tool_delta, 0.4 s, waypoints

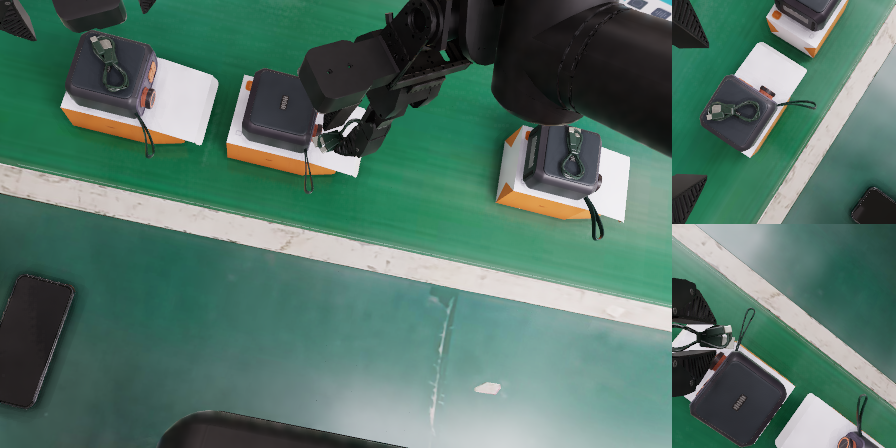R 110 693 262, -21 97 -11, -44 0 90, 25. L -169 635 347, 0 100 0, -94 0 -35, 108. Camera 845, 14 97 21, 99 -15 0

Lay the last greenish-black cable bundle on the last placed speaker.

R526546496498500507494 L500500500500500500499
